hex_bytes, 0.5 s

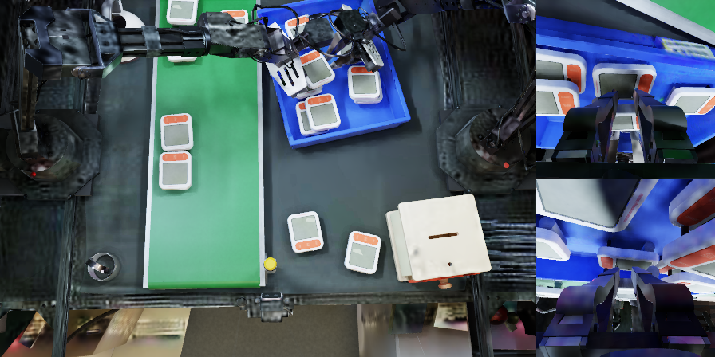R 140 929 499, -69 65 -30, 43 4 -90, 11. L 65 923 466, 38 91 17, -40 -1 92, 13. Camera 989, 0 97 24, 100 0 0

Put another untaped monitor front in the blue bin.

7FC80B7F98067F9805D387FE7FF7FA7FE805817C43
